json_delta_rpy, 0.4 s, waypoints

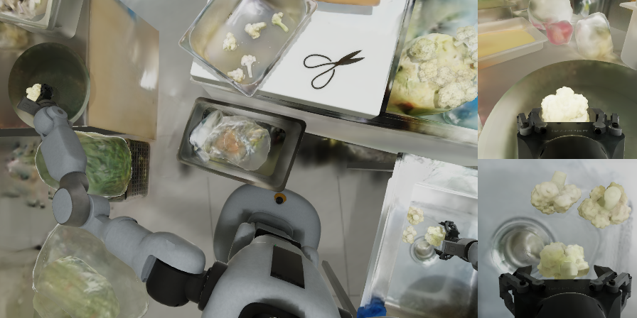R 232 -604 -282, 0 0 -100, 99 17 0, 101. L 248 1050 -79, 23 78 -58, 96 -28 0, 73. Camera 285 103 1019, -2 11 -99, 33 -94 -11

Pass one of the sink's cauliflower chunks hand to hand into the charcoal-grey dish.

{"right": {"position": {"x": 0.0, "y": 0.7, "z": -8.1}, "rotation": {"roll": 0.1, "pitch": 0.0, "yaw": 0.1}, "grip": 1.00}, "left": {"position": {"x": -1.0, "y": 0.0, "z": -7.8}, "rotation": {"roll": 0.1, "pitch": 0.2, "yaw": -0.1}, "grip": 0.61}}
